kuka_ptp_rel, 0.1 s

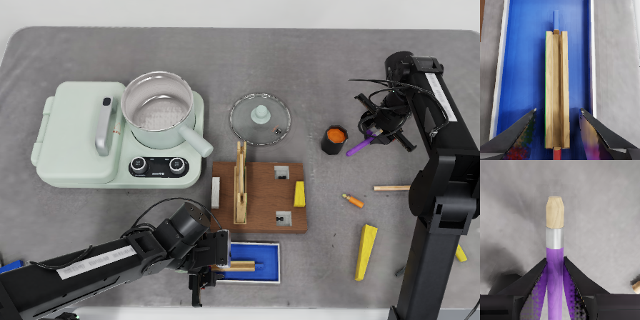R joints -4 132 119 -73 -7 51, 459 -320 48, 0 6 -100, -81 -58 -4, 13. L joints -49 85 37 -15 20 37, 160 35 20, 1 -53 -85, -100 -1 0, 33. Camera 8 12 849, 44 -2 -90, 1 -100 3

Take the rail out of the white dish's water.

R: PTP_REL {A1 -1.13, A2 -1.87, A3 -2.78, A4 0.50, A5 -3.84, A6 0.28}
R: GRIP(0.0)
L: GRIP(32.2)
